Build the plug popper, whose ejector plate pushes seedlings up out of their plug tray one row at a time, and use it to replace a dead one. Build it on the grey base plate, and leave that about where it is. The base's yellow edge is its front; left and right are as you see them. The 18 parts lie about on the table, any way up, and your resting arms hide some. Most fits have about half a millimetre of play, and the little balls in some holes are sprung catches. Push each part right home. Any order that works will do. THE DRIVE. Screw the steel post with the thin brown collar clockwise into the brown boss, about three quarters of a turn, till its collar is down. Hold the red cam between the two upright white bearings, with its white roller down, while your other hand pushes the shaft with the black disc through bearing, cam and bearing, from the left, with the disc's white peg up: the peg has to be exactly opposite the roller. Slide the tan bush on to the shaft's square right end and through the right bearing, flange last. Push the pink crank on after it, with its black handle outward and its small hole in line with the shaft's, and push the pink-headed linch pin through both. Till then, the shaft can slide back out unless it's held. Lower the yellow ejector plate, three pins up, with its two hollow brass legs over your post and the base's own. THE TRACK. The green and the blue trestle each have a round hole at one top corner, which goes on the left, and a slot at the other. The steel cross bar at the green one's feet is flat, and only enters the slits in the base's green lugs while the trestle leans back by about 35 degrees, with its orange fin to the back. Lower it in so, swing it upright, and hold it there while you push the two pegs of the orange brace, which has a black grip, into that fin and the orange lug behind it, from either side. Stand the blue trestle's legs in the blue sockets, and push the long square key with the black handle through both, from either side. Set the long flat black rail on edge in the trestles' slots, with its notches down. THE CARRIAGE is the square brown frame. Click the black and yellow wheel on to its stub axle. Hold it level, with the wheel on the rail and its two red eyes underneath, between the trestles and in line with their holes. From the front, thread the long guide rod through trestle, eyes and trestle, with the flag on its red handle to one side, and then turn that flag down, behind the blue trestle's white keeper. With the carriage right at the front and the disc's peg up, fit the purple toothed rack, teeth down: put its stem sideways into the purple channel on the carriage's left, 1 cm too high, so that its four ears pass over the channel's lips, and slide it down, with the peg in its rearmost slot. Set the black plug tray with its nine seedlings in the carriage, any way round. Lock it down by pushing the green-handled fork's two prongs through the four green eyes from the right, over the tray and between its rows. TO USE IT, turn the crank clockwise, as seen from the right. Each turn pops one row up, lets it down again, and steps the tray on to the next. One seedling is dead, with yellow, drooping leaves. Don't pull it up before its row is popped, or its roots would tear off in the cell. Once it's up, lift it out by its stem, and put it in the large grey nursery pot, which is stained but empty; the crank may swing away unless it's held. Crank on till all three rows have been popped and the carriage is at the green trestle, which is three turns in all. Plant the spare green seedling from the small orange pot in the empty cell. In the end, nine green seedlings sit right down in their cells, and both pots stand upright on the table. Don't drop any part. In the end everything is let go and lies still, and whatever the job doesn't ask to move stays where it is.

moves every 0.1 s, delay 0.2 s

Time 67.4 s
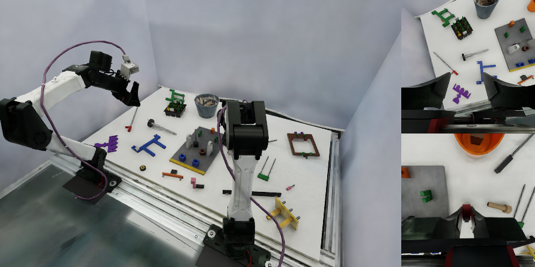C539 R536667424525585546588499453020 L425616452552559562570512430088

R499495503
R499495503
R499495503
R499495503
R499495503
R499495503
R499495502
R499495502
R500498503
R502501503501501501490
R502504502500501501490
R503507501
R504508500
R504511499498501500490
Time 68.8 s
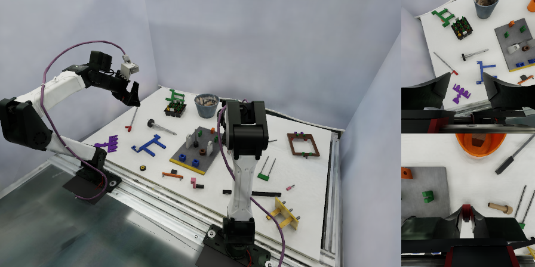C539 R535667424524585547589501453020 L425616452552559562570512430088

R504513498497502500490
R504513497496502500490
R504511497497502500490
R504507498
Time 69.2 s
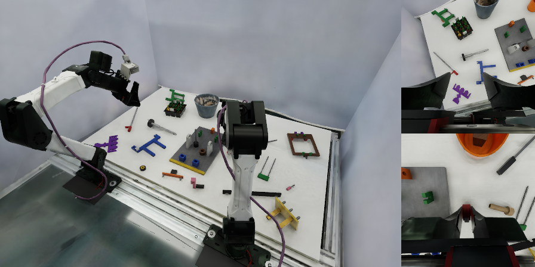C539 R535669425524585547589500454020 L425616452552559562570512430088

R504503499
R504503499
R504503499
R504503499
R505503499
R504503499
R503503499
R503502499
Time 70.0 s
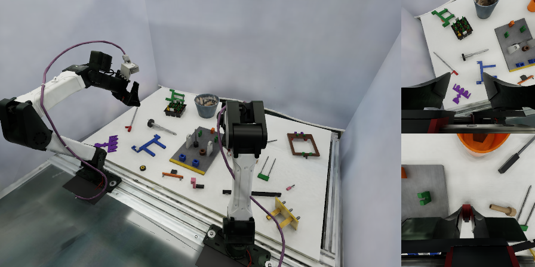C539 R535670424524586546589500454020 L425616452552559562570512430088

R502501499
R502502499
R503502499
R503502499
R502502499
R502501499
R502502499
R502502499
R503502499
R500501500500500500490
R497500500
R497500500500499500520
R499500500500500500520
R499500499500500500519
hold
